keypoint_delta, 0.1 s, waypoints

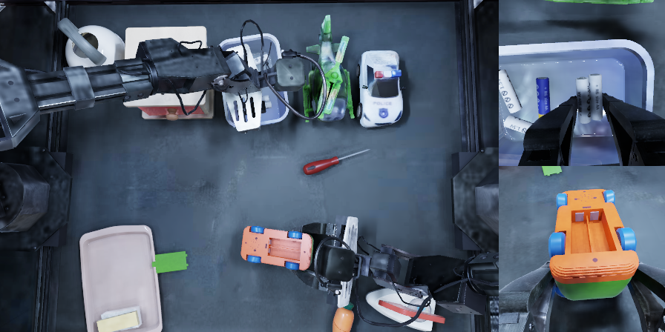R 60 703 -81, -82 55 14, 16 0 99, 60. L -12 721 206, 27 96 4, 13 0 -99, 26. Camera 749, -4 99 11, 100 4 0

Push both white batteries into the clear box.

R500500500507500540493500460 L498505499494500524501500472
